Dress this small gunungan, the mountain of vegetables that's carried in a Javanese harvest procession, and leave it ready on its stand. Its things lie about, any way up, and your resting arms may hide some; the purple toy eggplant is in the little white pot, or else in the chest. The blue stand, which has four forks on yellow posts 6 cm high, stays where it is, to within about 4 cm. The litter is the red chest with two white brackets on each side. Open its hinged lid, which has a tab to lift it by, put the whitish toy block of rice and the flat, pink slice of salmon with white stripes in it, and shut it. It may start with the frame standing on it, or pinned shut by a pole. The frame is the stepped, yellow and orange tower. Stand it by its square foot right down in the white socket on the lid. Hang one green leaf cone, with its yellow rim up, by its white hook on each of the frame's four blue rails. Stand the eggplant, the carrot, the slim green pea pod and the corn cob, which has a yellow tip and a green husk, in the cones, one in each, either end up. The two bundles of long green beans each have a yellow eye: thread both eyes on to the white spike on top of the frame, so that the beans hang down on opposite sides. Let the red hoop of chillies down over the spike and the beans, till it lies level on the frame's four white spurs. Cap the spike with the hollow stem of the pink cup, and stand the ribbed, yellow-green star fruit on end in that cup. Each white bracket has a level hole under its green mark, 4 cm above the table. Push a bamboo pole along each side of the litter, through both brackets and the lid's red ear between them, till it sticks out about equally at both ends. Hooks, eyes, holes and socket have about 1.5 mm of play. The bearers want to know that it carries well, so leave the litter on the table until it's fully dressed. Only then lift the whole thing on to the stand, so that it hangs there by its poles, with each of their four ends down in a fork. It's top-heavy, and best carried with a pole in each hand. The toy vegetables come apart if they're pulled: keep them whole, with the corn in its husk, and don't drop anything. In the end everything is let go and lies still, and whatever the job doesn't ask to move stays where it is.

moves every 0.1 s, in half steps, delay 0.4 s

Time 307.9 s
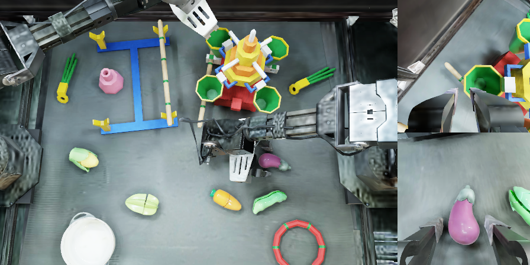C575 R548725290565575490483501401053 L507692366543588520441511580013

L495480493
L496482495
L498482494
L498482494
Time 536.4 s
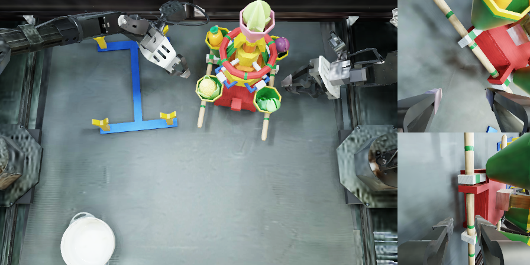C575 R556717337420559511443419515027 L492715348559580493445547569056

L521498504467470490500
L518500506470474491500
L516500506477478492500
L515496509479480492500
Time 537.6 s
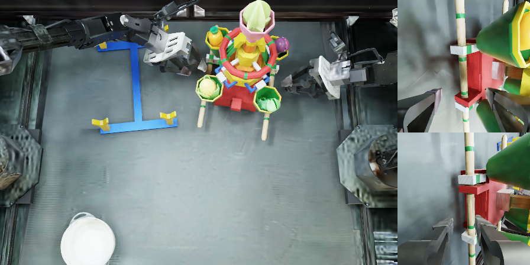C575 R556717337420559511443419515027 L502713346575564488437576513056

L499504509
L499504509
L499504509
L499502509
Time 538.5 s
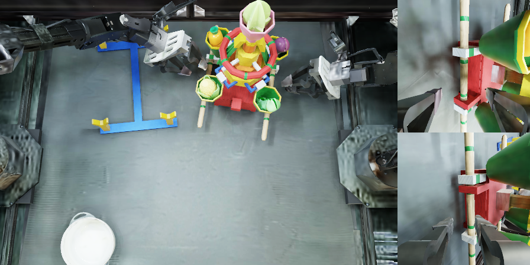C575 R556717337420559511443419515027 L502713347576564488437577509056

hold
L503496503
L503496503
L502496504
L502496504
L501496502
L502496504
L503496503
L501496502
L501496502502502499470
L503496503502502499470
L502496504502502499483
L503496503
L504496505
L502496506
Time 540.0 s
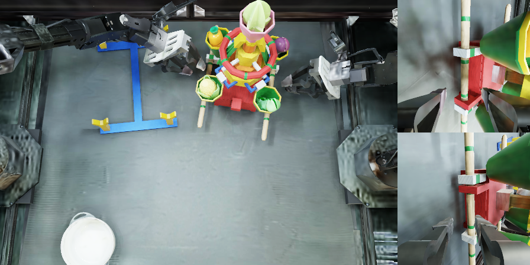C575 R556717337420559511443419515027 L502714347576564488436577509029

L502496506
R497498503503500501500 L506498504
R493498505 L510502502
R483500507505500502500 L518508501
R475504508507498501500 L526512500
R470508511507498501500 L531516496
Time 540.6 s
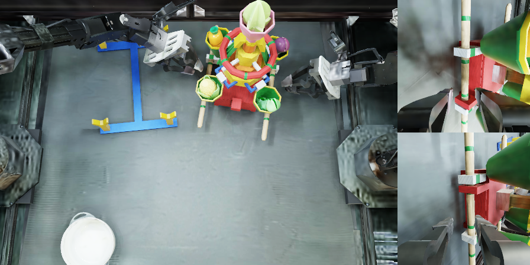C575 R556717337420559511443419515027 L502714347576564487436577509027

R471508513506500499500 L533514490
R473506514 L532510488
R480502513 L525504492
R483502512 L521502493
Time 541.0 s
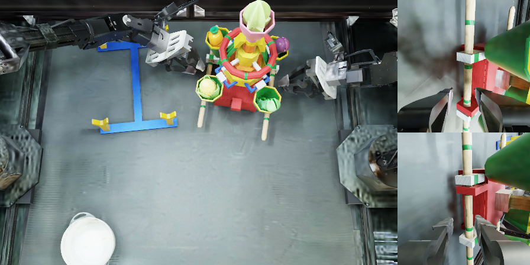C575 R553718337419558512444418514027 L504717348576565488436576508027

R486502513 L518502492
R487504510 L520502491
R485504511 L520502491
R486502508 L518502490
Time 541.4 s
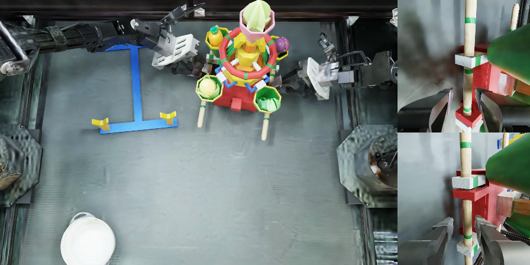C575 R550719338420558513443419514027 L507719347575565488436576508027

R486502508 L518498492
R489502509 L517498493
R491498510 L514498492
R492496508 L512494493
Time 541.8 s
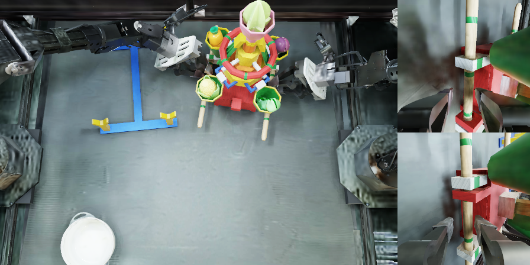C575 R548720338420558513443419514027 L508720347575565488436576508027

R493496509 L510494493
R494496507 L510494493
R495496509 L510494493
R496496506 L510494493
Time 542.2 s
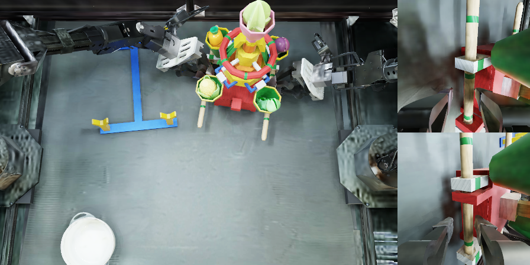C575 R547721338420558513443419514027 L509721347575565488436576508027

R496496506 L508494494
R494494507 L505496496
R495494509
R496496506
R494494507
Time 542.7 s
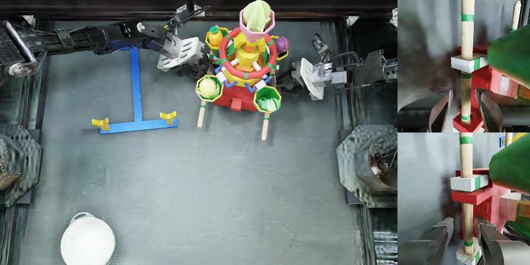C575 R547721338420558513443419514027 L511721346576564488437577510027

R495494509
R496496506
R494494507
R495494509
R494494507
R494494507
R497494508
R497496508
R497496508
R494494507
R494494507
R497494508
R497496508
R497494508
R494494507
R496496506
R497496508
R495494509
R497494508
R497494508
R497496508504498500473 L501500502500498500473
R496496506504498500473 L501500502500498500473
R499498507504498500486 L500500500500500500486
R501500506504498498490 L500500500500500500490
R501500506502500499490 L500500500500500500491
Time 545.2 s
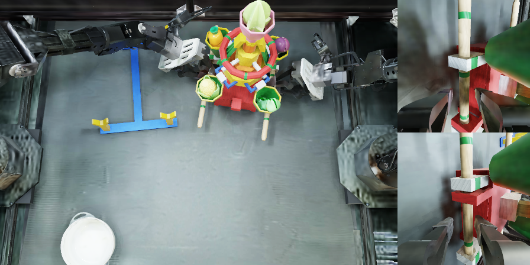C575 R547721338419557513444418514014 L511721346576564488437577510014

R501502506502500499490 L500500500500500500491
R501500506
R501502506
R501502506
R501502506
R501502506
R501502506
R501502506
R501500506
R500500504
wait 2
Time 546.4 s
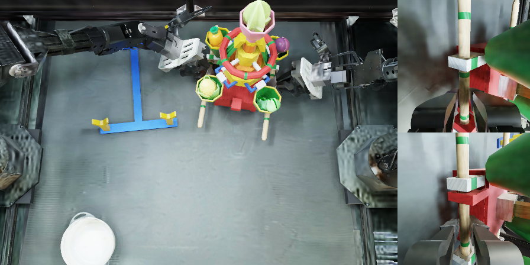C575 R546720338419557513444418512011 L511720346576564488437577510010

R500500504
R500500504
R500492504 L500494500
R500486504 L500486500
R502488504 L500486500
R499488503 L500486500
R499490503 L500486500
R499490503 L500486500
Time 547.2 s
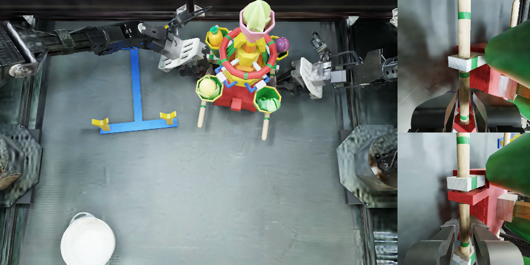C575 R547720339419558513443418512011 L511720346576564488436577510010

R499490503 L500486500
R499490503 L500486500
R499490503 L500486500
R499490503 L500490500
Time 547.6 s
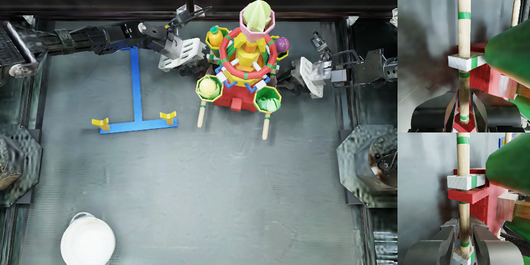C575 R547720339420558512443419512011 L511720346575565488436576510010

R499490503 L500490500
R499492503 L500490500
R499494503 L501490502
R499494503 L501490502
R499494503 L501490502
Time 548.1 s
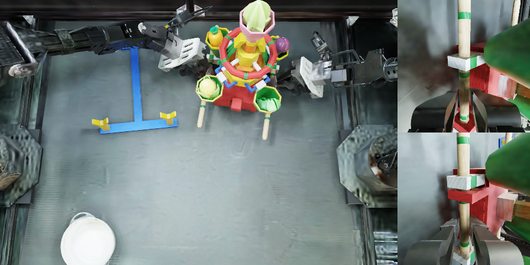C575 R547720339420558512443419512011 L511720346575565488436576510010

R499494503 L501490502
R499494503 L501490502
R499496503 L501490502
R499496503 L501492502
L501494502
L501496502
hold
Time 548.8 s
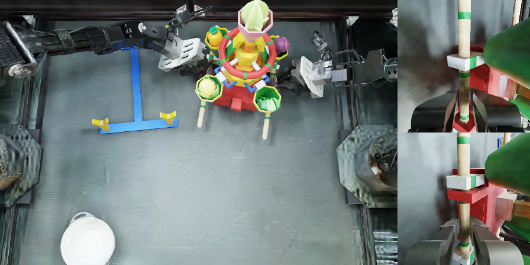C575 R547720339419558513443419512011 L511720346575565488436576511010

hold
hold
hold
hold
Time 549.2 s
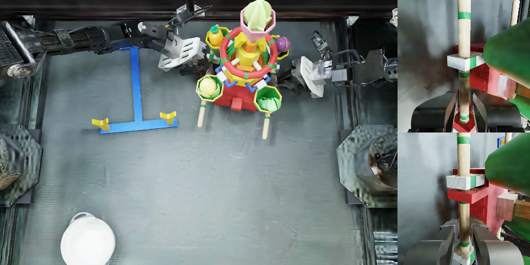C575 R547719339419558513444418512011 L511719346576564488436577510010

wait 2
R498490501 L500490500
R499482498 L500480500
R499470498 L500468500
R500464500 L500460500
R502458499 L501452502
R501454502 L501450506
R501454502 L501450506
R502458504501498497490 L499452509
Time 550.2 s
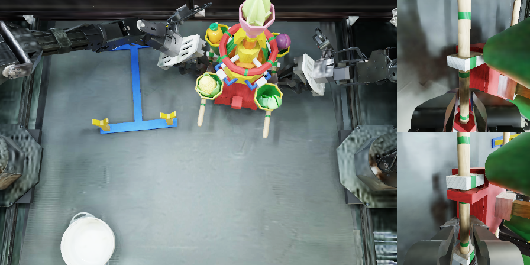C575 R546714338419557513445418512011 L511715346576564488436577509010

R502466504 L499458509
R501472506 L500468511
R501484506 L502478510
R501494508 L502488510
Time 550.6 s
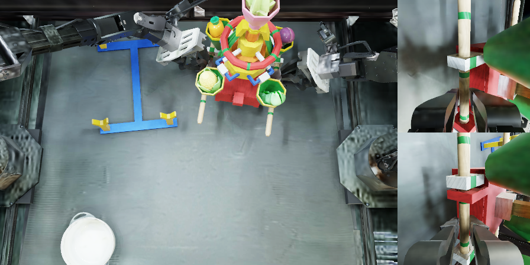C575 R546706338419557512445418513011 L511706345576564487436577509010

R501500508 L502494510
R501500508 L503494512
R501500508 L503494512
R501500508 L502496510
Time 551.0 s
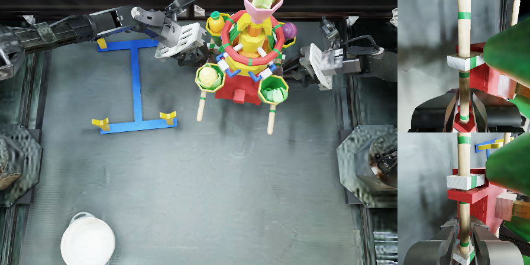C575 R546703337419557512444418512011 L510703345575564487436577509010

R501500508 L503496512
R501500508 L502496510
R501500506 L502496510
R501500508 L502496510
R499500509 L502496510
R501500506 L502496510
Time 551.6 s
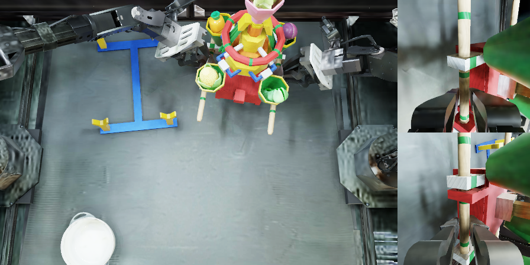C575 R546703337419557512444418512011 L511703345575564487436577509010

R501500506 L502496510
R492500512500498500490 L494496511504496500491
R485500515500496500490 L485496511504494500491
R473502518500492500490 L471498508502490499491
R463504516500488500490 L462504503500488500491
R455504517500486500490 L453510503501486502491
R449502518500486500490 L448510501499486503491
R442502518499484498490 L442512501499486503491
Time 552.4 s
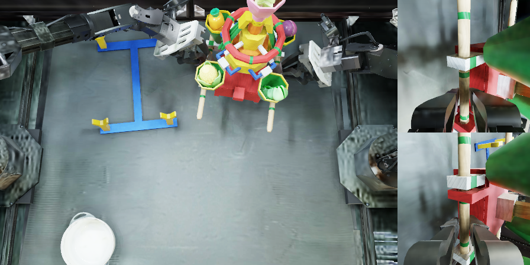C575 R545702339419557511444418511011 L509701346576564490437577509010

R438502518499484498490 L438512503498486501491
R435502517498486501490 L437514501498484501491
R435502515498486501490 L435514500499486503491
R436500512500488500490 L436516497499486503491
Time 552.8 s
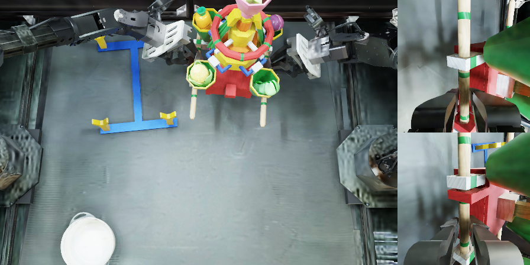C575 R537702343418557504443418505011 L501700346577564496436577504010

R437500510500488500490 L436518497499488503491
R457502506499492498490 L455520497497492503491
R460502504497494499490 L461520499498494505491
R460500504 L461520499500496504491
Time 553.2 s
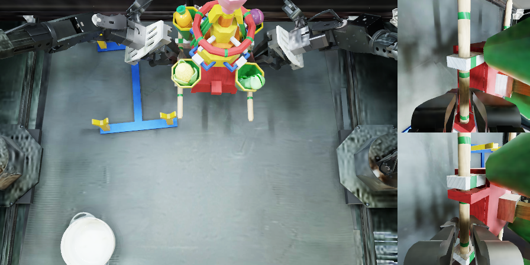C575 R528702346418557498443418501011 L492700346578563502437578499010

R461500501500496500490 L461522499500496504491
R466498502 L464524498498496505491
R470500500500496500490 L471522497
R472500501 L473522498
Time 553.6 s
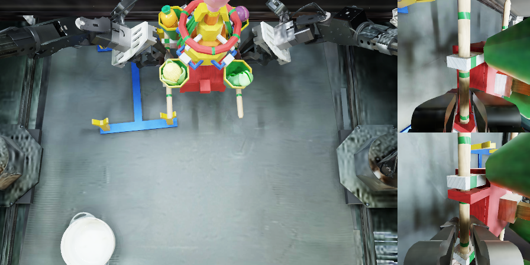C575 R521703347418557493443418498011 L484699346578563506437578496010

R475498502 L475522498497498503491
R480498500 L480522498
R481498497 L481524495
R482500499 L480524498
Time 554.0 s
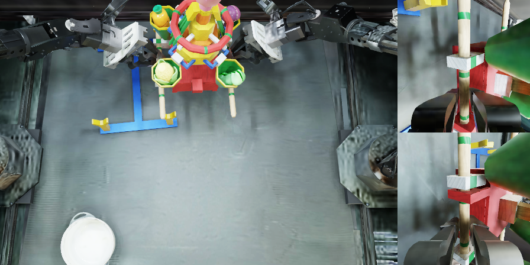C575 R517703348418557492443418497011 L480699346577563508437578495010

R480500500 L479524496
R480498500500498500490 L480524498498498505491
R485498500 L484524498498498505491
R488498498 L486524497
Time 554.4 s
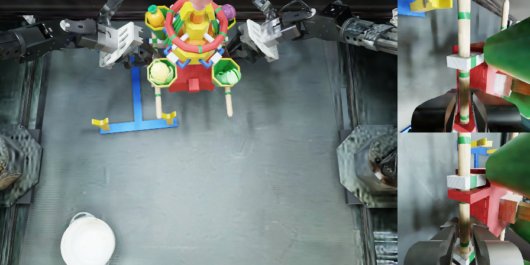C575 R515703348418557491443418497011 L479699346578562508438578495010

R490498498 L488524498
R491498499 L490524498
R493498499 L491526499
R493496499 L490526498
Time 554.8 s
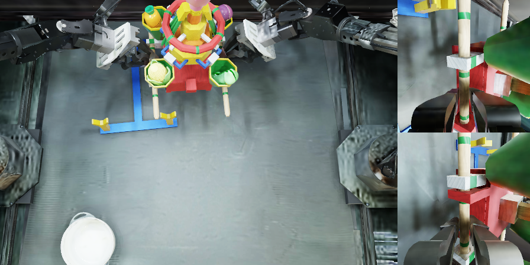C575 R513703348419557491443418496011 L477699346578562509438578494010

R493496499 L490524498
R493496499 L490526498
R493498499 L490526498498500505491
R493498499 L490526498498500505491
R493498499 L490524498
R495498498 L493524499
R495498498 L492524497
R495498498 L492524497
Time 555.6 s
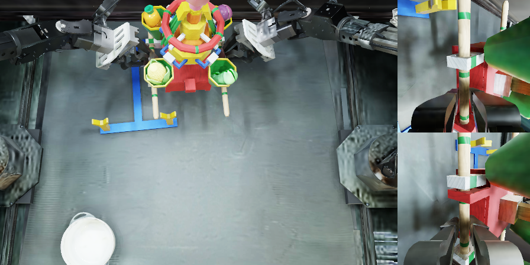C575 R513703348419557491443418496011 L477699346578562509438578494010

R495498498 L492524497
R487498499 L483524496496500506491
R478498501 L476526495496500506491
R470498500 L467524494
R465498500500498500490 L461520495497498503491
R458498498 L455520491
R453498496 L450520491
R448498496 L443522490
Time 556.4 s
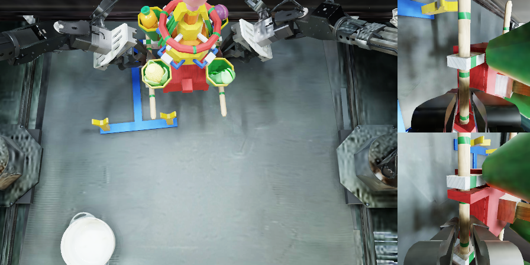C575 R510703348419557491443418496011 L474700346577564509437577494010

R447498494501498502490 L441522488495500504491
R446498495 L439522489495500504491
R443498494 L436522488495500504491
R443496494 L436524488495500504491
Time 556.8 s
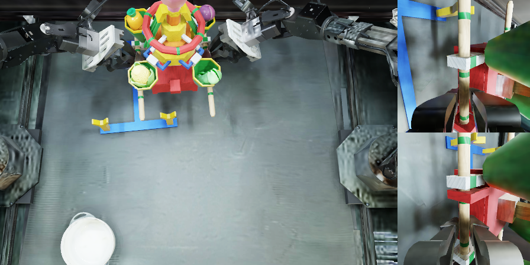C575 R502703347419557490443418496011 L466701345577563510437577493010

R443496494 L436524488496500506491
R463496496 L457522490495500504491
R468496496 L461522491495500504491
R469496498 L461522491495500504491
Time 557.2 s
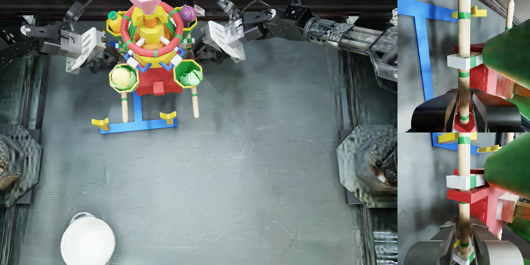C575 R492703346418557489443418496011 L456702344576564510437577493010

R471496497 L462522492495500504491
R476494499 L466524493495500504491
R478494501 L471522493495500504491
R480496500 L473522494495500504491
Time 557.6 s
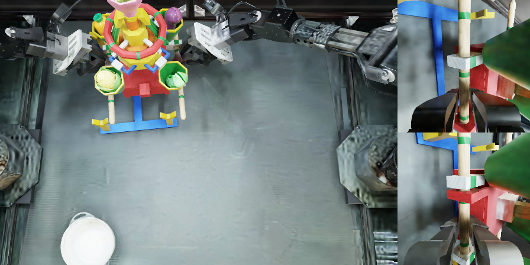C575 R486703345418557489443418496011 L450702343576564510436577493010

R485496500 L476520495494500502491
R489494500 L482522493493500503491
R489494500 L482520494493500503491
R490494502 L482520494494498502491
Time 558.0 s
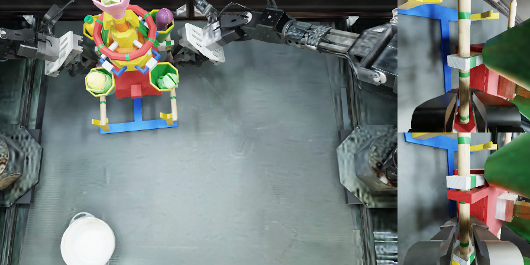C575 R482703345418557489443418496011 L446702342576565510436576493010

R487494501 L480520493494498502491
R489494500 L482520493494498502491
R492494501 L485520496493498503491
R496492502 L489520496493500503491
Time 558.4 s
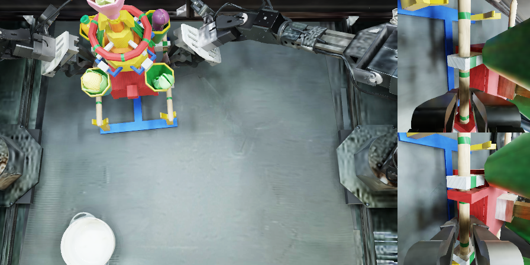C575 R480703344418557489443418496011 L444703342576565510436576493010

R500492504 L491520495494500502491
R500494504 L492518497494498502491
R500494504 L492518497493498503491
R500492504 L494518496493498503491
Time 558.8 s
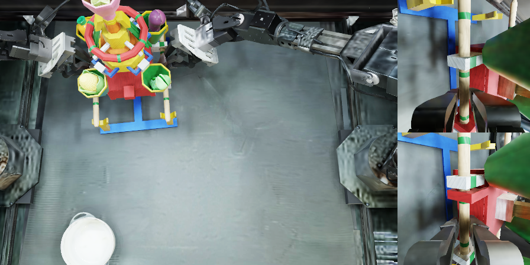C575 R478703344419557489443418496011 L442703341576565510436576493010

R500492504 L494520496493500503491
R501492506 L494518496494500502491
R500492504 L494518496494498502491
R499494503 L494520496494498502491
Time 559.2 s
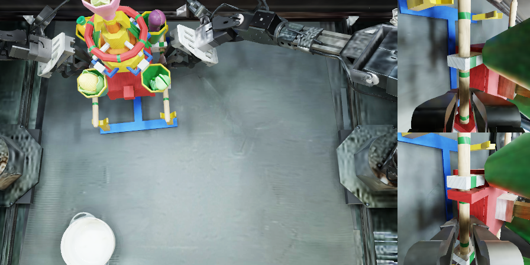C575 R478703344419557489443418496011 L442703341576565510436576493010

R501494502 L494518496493498503491
R501494502 L494518496493500503491
R501494502 L494518496494500502491
R501494502 L495518498494500502491
R501494502 L495518498494498502491
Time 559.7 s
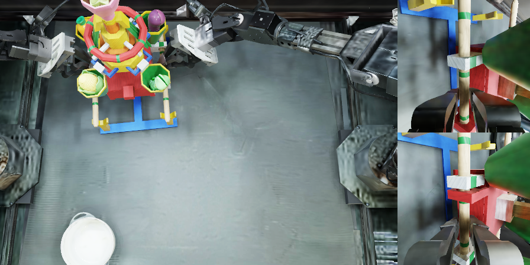C575 R478703344419557489443418496011 L442703341575565510436576493010

R501498502 L497522497494500502491
R503504501 L498526496494500502491
R504512498 L498534494492500501491
R506522498 L499542492490500502491
R507532495 L501546491490500502491
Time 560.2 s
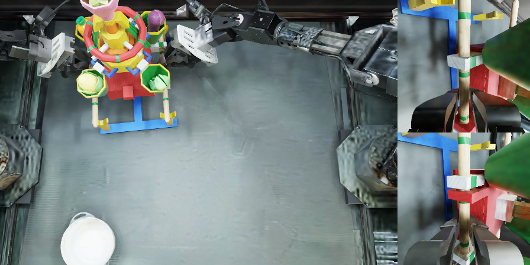C575 R478703344419557489443418496011 L442703342575565510435576494010

R508540494497502497490 L502550488490500502491
R508546494 L502548488489500500491
R506546493 L501548487487500501491
R506538493 L501542487488500503491
